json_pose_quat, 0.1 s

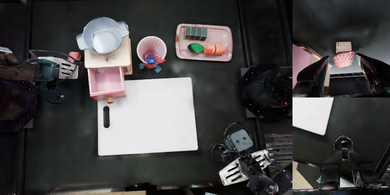R -212 -269 70, 24 10 -97, 36 -93 -1, 10. L 139 245 25, 39 -17 -91, 27 96 -6, 60. Camera -118 -9 699, 17 -2 -99, -5 -100 1
{"right": {"position": [-0.212, -0.269, 0.070], "rotation": [0.029, -0.975, -0.181, -0.127], "gripper": 0.010}, "left": {"position": [0.139, 0.245, 0.025], "rotation": [0.209, 0.127, 0.968, -0.058], "gripper": 0.060}}

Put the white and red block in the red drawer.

{"right": {"gripper": 0.000}, "left": {"position": [0.137, 0.248, 0.024], "rotation": [0.209, 0.127, 0.968, -0.055], "gripper": 0.058}}
